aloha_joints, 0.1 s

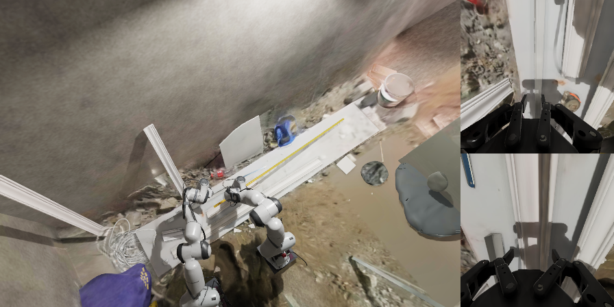R joints -9 23 10 -131 26 151 64, 519 -265 36, -2 28 -96, -100 -3 1, 88. L joints -24 48 -12 -71 26 107 48, 639 -9 120, 1 31 -95, -100 3 0, 36. Camera 0 -1 2371, 34 -19 -92, -55 -84 -3
[-0.418, 0.845, -0.209, -1.233, 0.453, 1.870, 0.842, 0.41, -0.165, 0.402, 0.173, -2.288, 0.455, 2.628, 1.119, 1.00]

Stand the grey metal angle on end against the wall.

[-0.428, 0.881, -0.201, -1.183, 0.468, 1.839, 0.863, 0.41, -0.165, 0.402, 0.173, -2.288, 0.455, 2.628, 1.115, 1.00]
